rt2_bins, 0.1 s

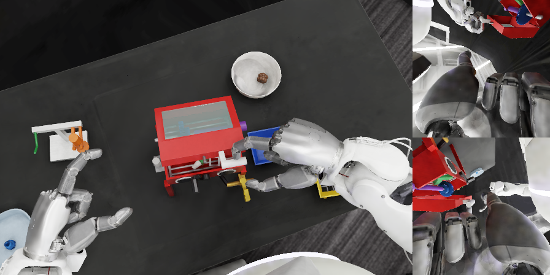R 361 -77 246, 12 78 -61, -95 -8 -29, 42, tips -55 -69 200, -49 -117 200, -24 -75 100, -4 -78 94, 14 -85 84. L 406 149 298, 15 -98 -14, 96 11 27, 91, tips -62 48 199, -63 155 198, -22 76 100, -2 78 94, 15 87 84. Camera 225 53 964, 29 -11 -95, -37 -93 0

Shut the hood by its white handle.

0 126 128 123 128 128 128 138 128 128 128 128 128 128 128 128 128 128 128 128 128 128 128 128 128 128 128 128 128 8 128 128 128 128 128 128 128 128 128 128 128 128 128 128 128
